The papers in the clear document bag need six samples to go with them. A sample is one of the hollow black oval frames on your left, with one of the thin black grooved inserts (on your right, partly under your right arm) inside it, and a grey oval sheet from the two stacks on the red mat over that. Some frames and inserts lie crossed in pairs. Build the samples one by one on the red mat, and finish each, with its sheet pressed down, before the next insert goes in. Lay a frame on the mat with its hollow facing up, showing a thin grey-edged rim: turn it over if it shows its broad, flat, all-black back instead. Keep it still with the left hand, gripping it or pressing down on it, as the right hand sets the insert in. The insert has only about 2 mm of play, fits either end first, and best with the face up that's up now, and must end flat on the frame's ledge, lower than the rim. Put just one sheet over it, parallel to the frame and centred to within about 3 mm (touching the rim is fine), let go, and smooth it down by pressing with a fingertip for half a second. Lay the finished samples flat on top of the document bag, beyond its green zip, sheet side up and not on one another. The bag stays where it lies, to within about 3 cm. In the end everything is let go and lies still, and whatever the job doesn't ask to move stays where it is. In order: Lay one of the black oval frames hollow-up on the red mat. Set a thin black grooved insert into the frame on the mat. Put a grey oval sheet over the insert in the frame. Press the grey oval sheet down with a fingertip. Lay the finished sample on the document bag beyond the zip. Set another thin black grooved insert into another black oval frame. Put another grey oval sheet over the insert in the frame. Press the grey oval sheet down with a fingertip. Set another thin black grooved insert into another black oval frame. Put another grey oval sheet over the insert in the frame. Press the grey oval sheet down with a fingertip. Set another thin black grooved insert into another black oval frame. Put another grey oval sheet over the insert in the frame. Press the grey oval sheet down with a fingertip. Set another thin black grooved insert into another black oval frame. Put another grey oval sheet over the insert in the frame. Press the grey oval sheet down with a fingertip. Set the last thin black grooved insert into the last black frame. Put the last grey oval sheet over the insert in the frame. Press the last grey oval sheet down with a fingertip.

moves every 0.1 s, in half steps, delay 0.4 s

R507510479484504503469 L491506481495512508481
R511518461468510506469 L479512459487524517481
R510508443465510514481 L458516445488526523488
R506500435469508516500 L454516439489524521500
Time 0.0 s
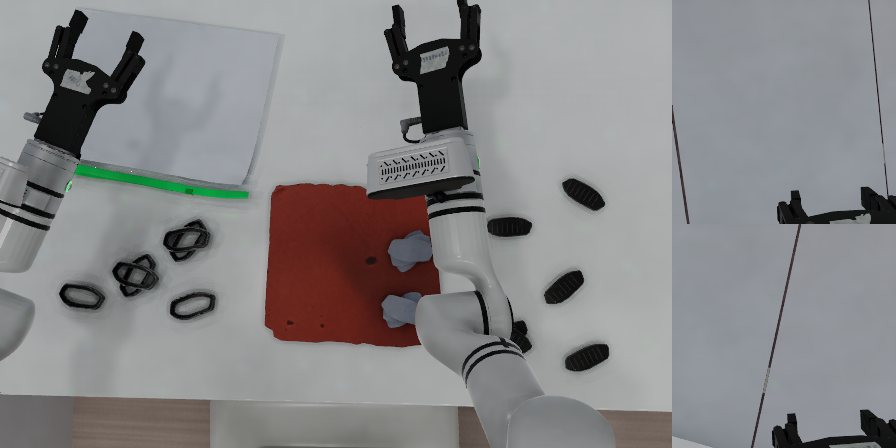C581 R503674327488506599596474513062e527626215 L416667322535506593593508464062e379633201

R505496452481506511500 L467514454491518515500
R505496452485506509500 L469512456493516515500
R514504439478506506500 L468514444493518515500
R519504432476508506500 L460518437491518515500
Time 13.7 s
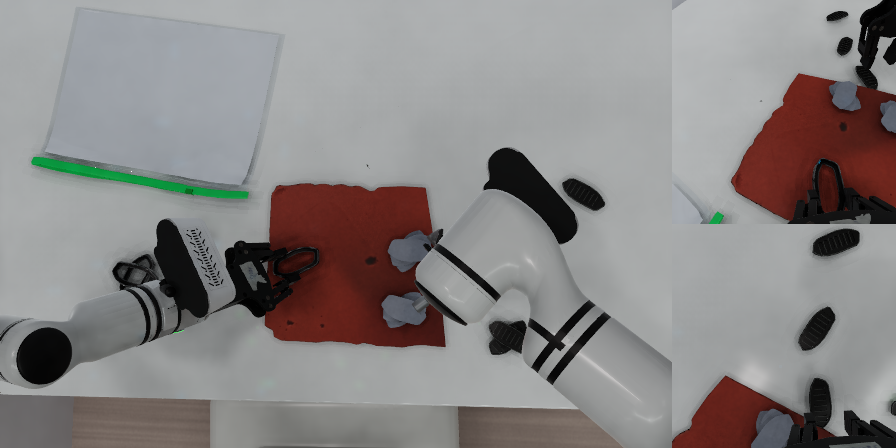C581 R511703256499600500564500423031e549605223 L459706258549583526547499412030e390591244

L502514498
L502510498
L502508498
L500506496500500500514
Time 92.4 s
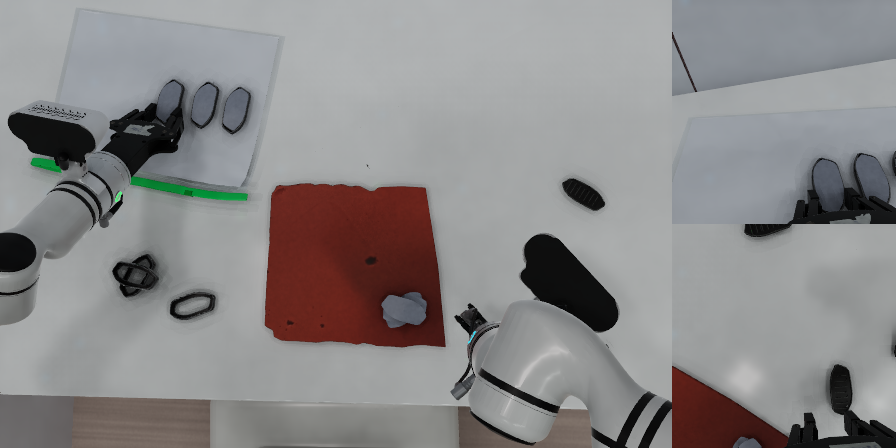C581 R520704236500600500567500426030e561593217 L415710309514574566598500480030e375609232

R512502495502496500500 L502498502502500500514
R510502493500496502500 L502498502502500500508
R510502495 L502486498
R510504495 L500472494
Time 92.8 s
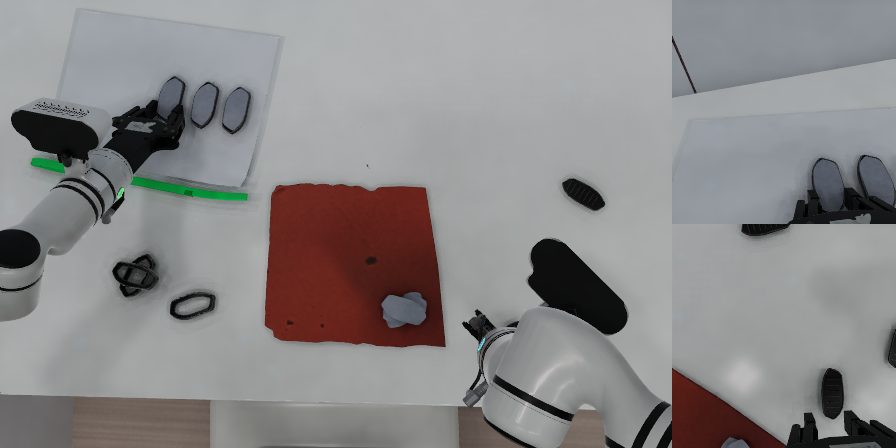C581 R522704235500600500570500428030e562593216 L415711311514574566598500480030e376610232

R504504498 L495468492
L495470492
R500500504 L497476490
L495482492
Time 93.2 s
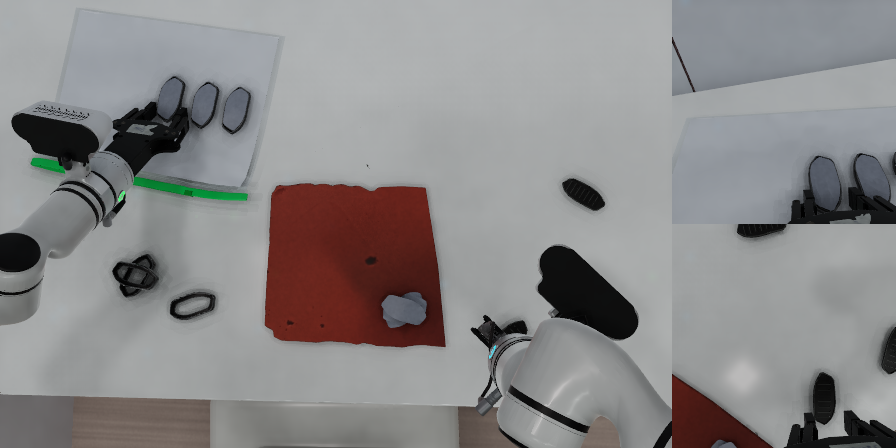C581 R524705233500600500571500430030e564592214 L416710309514574566598500480038e375609232

L494484494
L494484494
L496484494
Re502508494 L496486494
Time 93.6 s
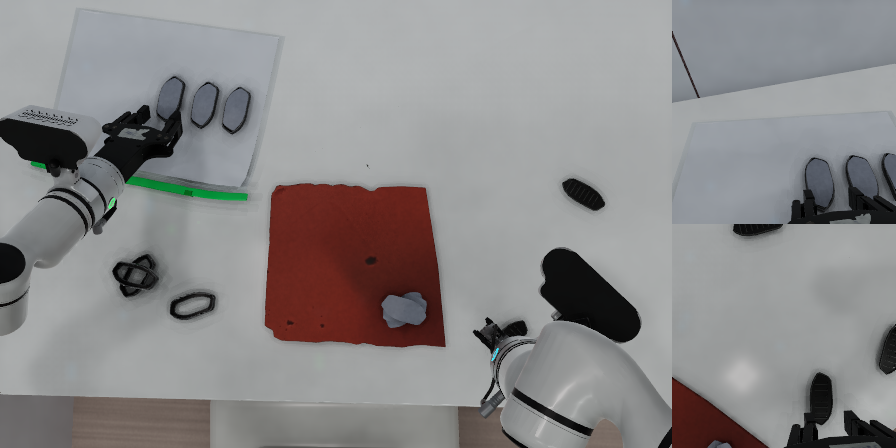C581 R525705233500600500571500430030e564592213 L415705307514573566598500480038e371606232

Re502508494 L496488498
L496492502
L498494504
L498496504
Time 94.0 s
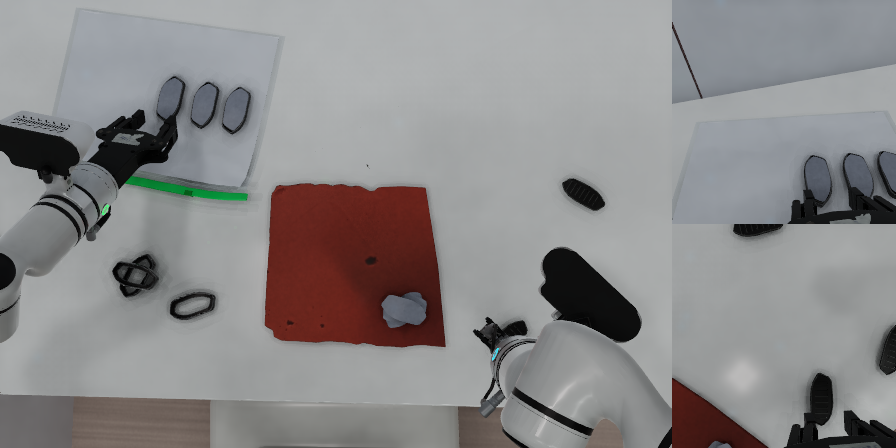C581 R525705233500600500571500430030e564592213 L415703305514573566598500480038e369604232

L498496504
L498496504
L500496504
hold
